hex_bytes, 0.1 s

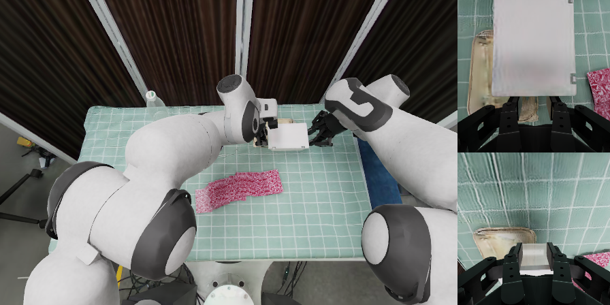R 289 812 410, -43 90 0, -2 -1 -100, 33. L 126 822 416, 40 92 -2, -2 -1 -100, 33. Camera 896, -1 92 40, 100 1 0

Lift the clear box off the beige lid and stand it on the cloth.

8608A07E88027EE8029BA85489C82E7F87FE7FE9CC
